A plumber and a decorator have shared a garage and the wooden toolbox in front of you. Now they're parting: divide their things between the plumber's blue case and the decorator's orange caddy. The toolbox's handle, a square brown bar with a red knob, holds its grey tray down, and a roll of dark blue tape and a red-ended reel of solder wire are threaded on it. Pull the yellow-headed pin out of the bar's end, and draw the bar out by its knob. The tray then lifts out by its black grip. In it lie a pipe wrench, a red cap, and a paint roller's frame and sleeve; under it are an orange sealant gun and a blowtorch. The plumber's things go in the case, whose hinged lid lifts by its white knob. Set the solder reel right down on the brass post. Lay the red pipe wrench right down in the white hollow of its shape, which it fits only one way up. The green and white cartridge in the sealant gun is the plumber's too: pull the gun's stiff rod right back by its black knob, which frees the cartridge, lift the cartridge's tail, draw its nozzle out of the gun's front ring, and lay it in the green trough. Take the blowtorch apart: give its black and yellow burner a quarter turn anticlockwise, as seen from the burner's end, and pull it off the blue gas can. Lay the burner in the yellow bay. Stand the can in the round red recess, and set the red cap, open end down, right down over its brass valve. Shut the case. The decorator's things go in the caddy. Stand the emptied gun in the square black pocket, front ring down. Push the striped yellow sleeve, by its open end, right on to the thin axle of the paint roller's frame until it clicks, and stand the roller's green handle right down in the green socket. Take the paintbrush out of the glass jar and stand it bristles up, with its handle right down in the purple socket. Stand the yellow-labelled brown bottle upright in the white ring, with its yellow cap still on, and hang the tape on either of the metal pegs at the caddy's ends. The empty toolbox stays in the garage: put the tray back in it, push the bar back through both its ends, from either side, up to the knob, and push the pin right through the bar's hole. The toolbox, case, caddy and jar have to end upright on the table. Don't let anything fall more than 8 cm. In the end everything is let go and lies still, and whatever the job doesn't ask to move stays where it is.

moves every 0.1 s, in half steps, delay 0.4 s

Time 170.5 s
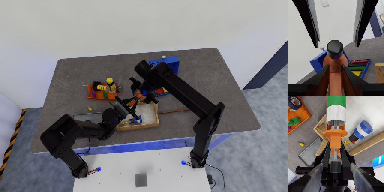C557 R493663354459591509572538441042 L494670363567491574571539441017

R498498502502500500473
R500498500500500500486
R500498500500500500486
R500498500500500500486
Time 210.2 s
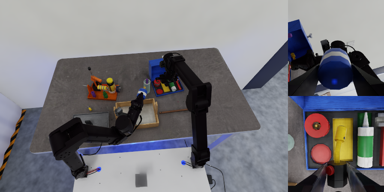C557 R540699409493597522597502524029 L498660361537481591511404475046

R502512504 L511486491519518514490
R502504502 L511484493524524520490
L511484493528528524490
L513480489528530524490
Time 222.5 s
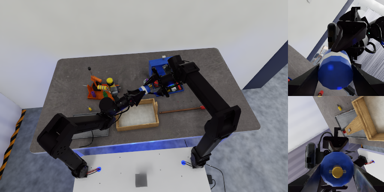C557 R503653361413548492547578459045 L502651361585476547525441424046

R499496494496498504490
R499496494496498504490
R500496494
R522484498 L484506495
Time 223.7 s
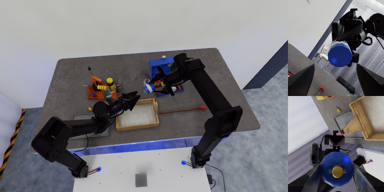C557 R509651363414550493548577459045 L494654357586477546526442423062

R518530528520494480490 L462542479486504529496
R519532534522492476490 L448540476487502533500
R515528531520494478490 L454528478492502527500
R515530531520494478490 L454534478490502527500
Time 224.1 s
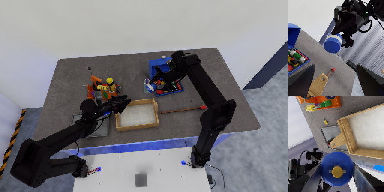C557 R512657369422563495561574471045 L483657353589495546536444425062

R517532536522492476490 L444536475487502531500
R515530533522492478490 L452530476490502527500
R515530533522492478490 L452534472490504527495
R517530538522492476490 L442536471490504529495
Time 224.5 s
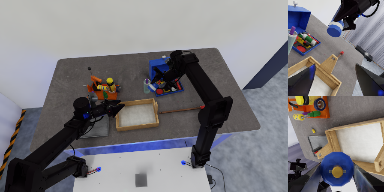C557 R515664375432573500572567482045 L474664349588516545546446429060

R515530535520494478490 L448530474492504527500
R517530536522494476490 L450532470490504527500
R517532538524492476490 L442534469490504529500
R517532534520492478490 L446532473490504527500
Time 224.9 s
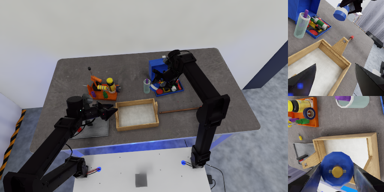C557 R518670380442581506581559493045 L463669345583535543555451433057

R517534536520494476490 L444534471490504529500
R517534538522492474490 L438536471489504531500
R517532538520494476490 L444532473492504527500
R519532538520494476490 L444534473490504529494
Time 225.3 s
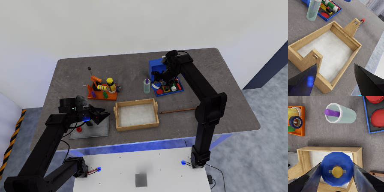C557 R521675387452587514588548503045 L453675341577551539562456435055

R521534540522494474490 L440534475489504531494
R517530538520494476490 L446532477490504527500
R517530540522494476490 L444534477490504527500
R519532542524492474490 L438536479489504531500
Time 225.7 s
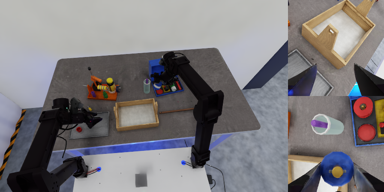C557 R523681392462590521593536511045 L443680338568564535568463436055

R517528538520494476490 L445532481490502527500
R517534538520494478490 L445532483490502527500
R519542540522494476490 L441536485487502531500
R515538535518496479490 L449532488490502527500
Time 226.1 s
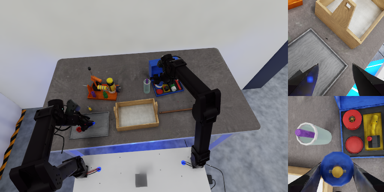C557 R526686397473592530596523518045 L432686334556577530572472437050

R510538525513498487490 L449532492490502527494
R505538514509500493490 L448534494490502525494
R503540508506502495490 L450534494490502525500
R503524508504502496490 L470520494495502516500
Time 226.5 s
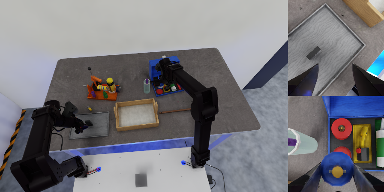C557 R529695403484591539597506525045 L420694332539589523576483438050

R501506510 L478516496495500514500
R503498510 L478518496493500511500
R503498508 L478518496493500511500
R503496508 L482516495495500510500
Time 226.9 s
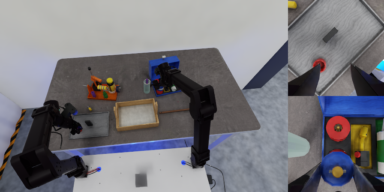C557 R529703404487590542597502526045 L411700331525595518577492437045

R503496508 L486512495495500508500
R503496508 L486512495495500508500
R503496506 L488510495495500508500
R502496504 L488510495495500508500
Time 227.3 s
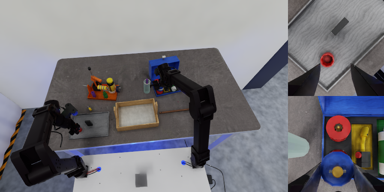C557 R529703405487590542597502526045 L407703332517597515577496437045

R500498504 L490510495496500506500
L496508496
L500504496
L502502494
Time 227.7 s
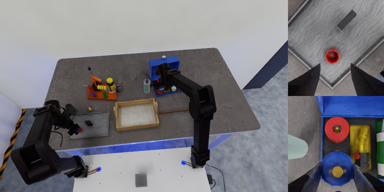C557 R529703405488590543597501526045 L404705332513598514577499436045

L502500494
L502500494
L502502494
L502500494
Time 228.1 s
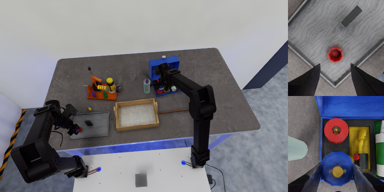C557 R529703406488589543597500525045 L403706332510599513577501436045

L502500496
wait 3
R500520498 L502520504
R500534498 L503536506
R500538498 L501536510
R500530498 L499528514
R500522500 L501524512
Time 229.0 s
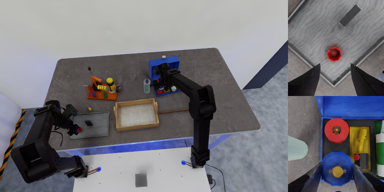C557 R529703406488589544597500525045 L403706331510599512577500436045

R502520498 L501522510
R502518496 L499518508
R502516496 L499516508
R502512496 L500510506
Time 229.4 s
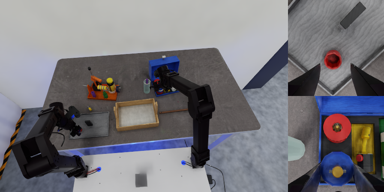C557 R529708406488589544597500526045 L404713332510599511577499436045

R502512496 L500510506
R502514496 L500512506
R502516496 L500514506
R502512496 L500510506502500500460
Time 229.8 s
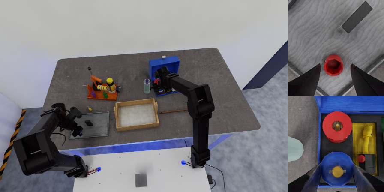C557 R529711406488589544597500526045 L404716333510599512577499436045

R502508498 L500504504502500500460
R502506498 L500500502500500500469
R502506496 L500500502500500500473
R502504496 L500500502500500500473
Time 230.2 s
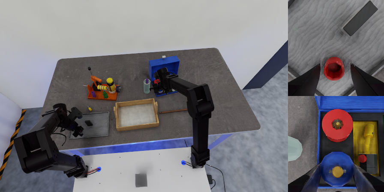C557 R529712406488589544597500526045 L404718334510599512577499436038

R502504496 L500500504502500500473
hold
R502502498
hold
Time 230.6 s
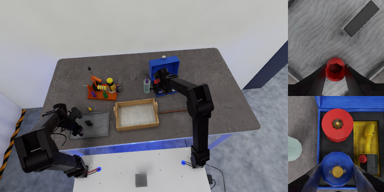C557 R529713406488589544597500526045 L404718334510599512577500436028

hold
hold
hold
hold
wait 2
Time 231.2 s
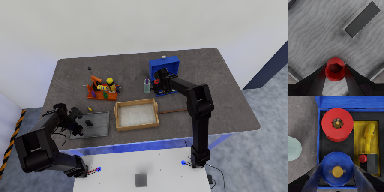C557 R529713406488589544597500526045 L404718334510599512577500436028

R500502498500500498514 L500472498
R500502498500500498512 L500444498
R500502498500500498510 L504422496502500494490
L509422493503500488490
L509442491501502488490
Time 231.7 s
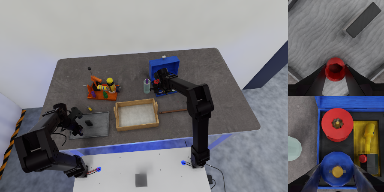C557 R529713406488589544597501526045 L404718334510599512577500436028

R501470490 L517450491508504479490
R504440478 L525450490515506469490
R502422470500500504500 L536448499519506467490
R499424468495500508500 L544454506517506469490
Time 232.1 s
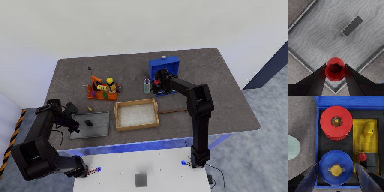C557 R530713405489589543597500525055 L404705334513598515577499437028

R496442472495500510500 L538466507514506475490
R483454468488502521500 L545464512514506471490
R471458465483504533500 L557458519519504467490
R467458465481504539500 L568456524521504466490
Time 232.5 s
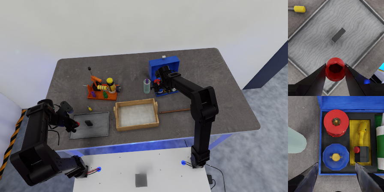C557 R531703402488589544597500525055 L409696334530593523575491435028

R467458467483504539500 L572458526519504465490
R476470476488502527500 L552472520512502475490
R476470478488502527500 L552474524514502475490
R476466476486502529500 L560472527514502473490
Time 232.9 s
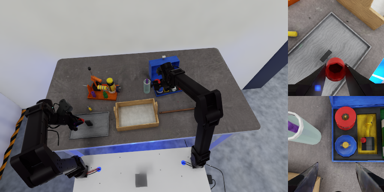C557 R528695396477590537596515524055 L418689336547583530571484432028

R476466478488502529500 L558470527514502475490
R476466478488502527500 L558470529514500475490
R474466476486502529500 L562470531514500475490
R476468476486502527500 L560470531516502475490
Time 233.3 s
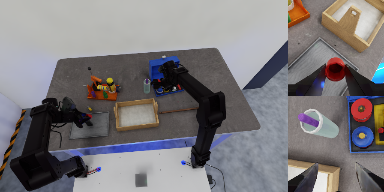C557 R523690391461588529592534520055 L430684340561570536567478429028

R476466476488502529495 L559468533516502475490
R474464474488504529495 L563468533516502473490
R476466476488502529500 L561466533516500475490
R476466478488502529500 L561462535516500475490
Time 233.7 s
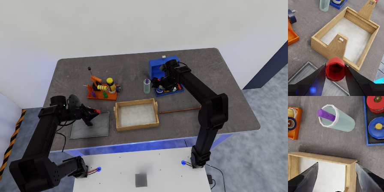C557 R519685387448582523585550514055 L441680345572557540562474426028

R476468476486502529500 L563460535516500473490
R476468476488502529500 L559462533516500475490
R474466476488502529500 L559458535516500473490
R474464476485502531500 L559456537518498473490
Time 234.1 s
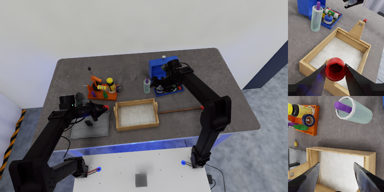C557 R515679382435574517576564508051 L453675350581542542556471422028

R476464478488502529500 L553458535518498475490
R474464476488502529500 L553452533518498475490
R474460476487502531500 L558448531518498473490
R474464476488500529500 L550452528516496473490
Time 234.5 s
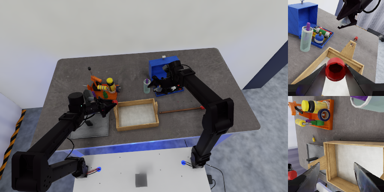C557 R511675378425565513566575501051 L464671354587527542550468419028

R474462476487500531495 L548446526518496471490
R474462474487502531495 L548442526518498471490
R476462478490502529500 L542442524518498473490
R474460478488500529500 L521460516511496483490
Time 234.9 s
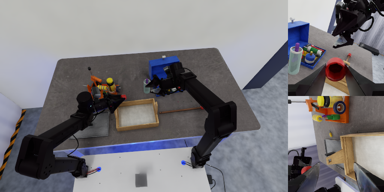C557 R507669373415551510550586492051 L477664359591507542542468415028

R476460478488500529500 L503478510507494493490
R478462476490500527500 L497488508504494496490
R485470487494500520500 L497492508502496498490
R487474489495500516500 L498492506
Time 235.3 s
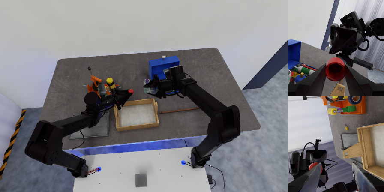C557 R503664369407537508535592483047 L486656362591490540536469412028

R489478487495500514500 L498494506
R489478485497498514500 L496496506
R491478487497498514500 L498496504
R489478487497498514500 L498496502
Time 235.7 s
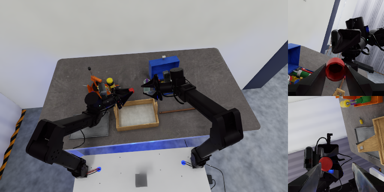C557 R499660366403524507522595476047 L486655363590488541536469412028

R489478487497498514500
R491478487497498514500
R495484492499498508500
R497488494
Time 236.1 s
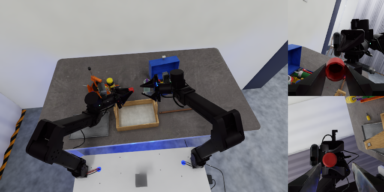C557 R498658364402518507515595472047 L486655363590488542537469412028

R499492494
R498492496
R500492496
R500494496
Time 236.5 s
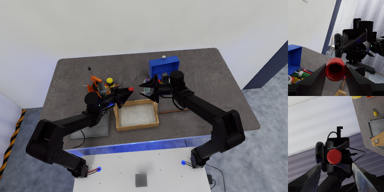C557 R496656363401513507510595470047 L486655363590487542537469412028

R500494498
hold
hold
hold
R480500502
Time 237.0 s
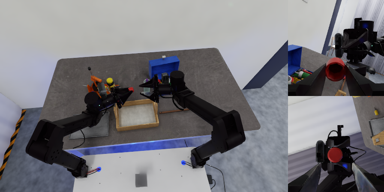C557 R496655362401512506510595470047 L486654363590487542537470412028

R466502503
R465504505500502502500
R471504506
R475502506
R477504506
R481502506
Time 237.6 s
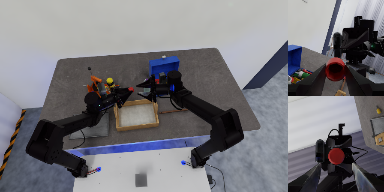C557 R493655362401512505510595471047 L486654363590487542537470412028

R483504507498504500500
R485504507
R485504507
R486504505
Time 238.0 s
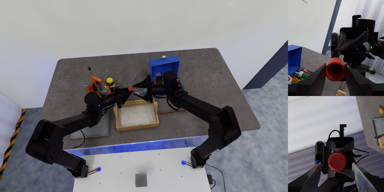C557 R488655362401511505509595471047 L486654363590487542537470412028

R492504503498502500460
R496504504498502498460
R500502506500502498468
R500504506500502498474
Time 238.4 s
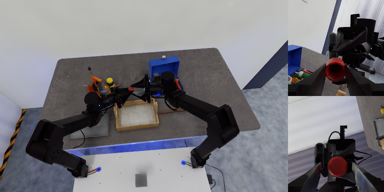C557 R485655362401510506508595471047 L486654363590487542537470412028

R500504504500502500474
R500504504500502500474
R500504504
R500504504
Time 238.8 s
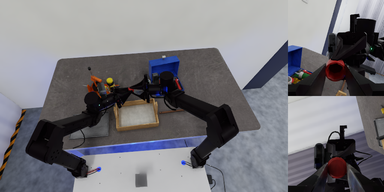C557 R484655362401511506509595471027 L486654364590487542537470412028

R500502504
R500502504
R500502504
hold
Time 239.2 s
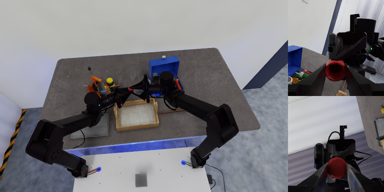C557 R484655362401511505509595471027 L486654364590487542537470412028

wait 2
L502502498500500500514
L502500498500500500514
L502500498500500500512
R502500496
R500498494
R500498494
R500498494
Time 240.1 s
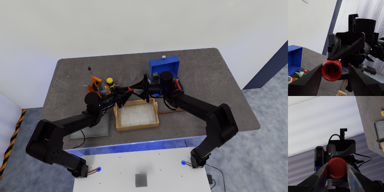C557 R484656363401511508508595471027 L486654364590487543537470412040

R527496494 L484502495
R551494492 L469506487
R539496493 L453506480
R513498491 L448504478
R511514507505496484490 L444518479501506514500
R524526522513496469490 L441532481500510528500
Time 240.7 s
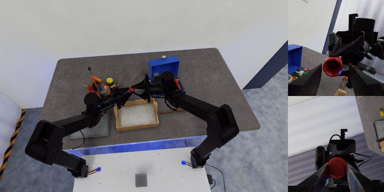C557 R485656363401511508508595471027 L486655363590488542537469412041

R533534533517494461490 L441546481499514538500
R536544531519492459490 L439550481499514540500
R523532518512494473490 L463536487498510526500
R523530518512496473490 L461538485498510528500
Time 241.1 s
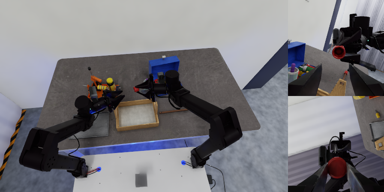C557 R492656365402516508513595473027 L474657359591492541538472412041

R528528526517496469490 L449540486501512534500
R524522520512496477490 L461530485500510524500
R524526520512496475490 L462538479498512526500
R526528526515494467490 L449540480501514532500
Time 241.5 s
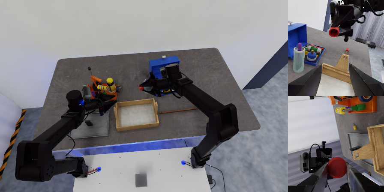C557 R497661370406534508532593482027 L466664356593510535536477410041

R522522522512496475490 L461530483500510526500
R524526520512496473490 L460536477500512528500
R530528529515496469490 L447538482501512534500
R522520522512498477490 L459530485500510526500
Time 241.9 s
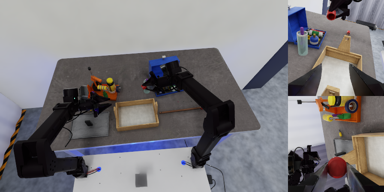C557 R502666376414549510549587492027 L456670354591528529534483408041

R526524520512496475490 L459532481498512526500
R528526528515496469490 L447536482499512532500
R522522522510496475490 L457528482498508526500
R524524522510496473490 L457530482498510526496
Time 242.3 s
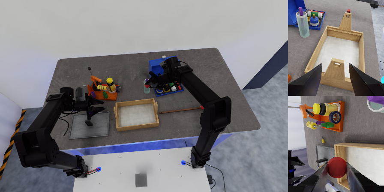C557 R506671381423563513563578500027 L448677351586545523531489406041

R530526529515496469490 L447536482497512532500
R524520522512498475490 L459528485496510524500
R526522522512496475490 L457528482496512526500
R530526531515496469490 L446534479495512532500
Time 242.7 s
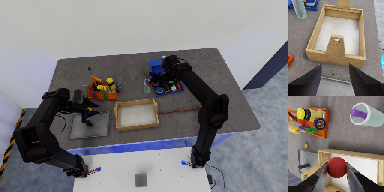C557 R510674385433572517574567506027 L441682349579558518527493404041

R522522522510498475490 L457526482496508524500
R524522522510498473490 L457528482496510526500
R526522528515496469490 L447534482497512532500
R520518524510496477490 L457526484496508524500
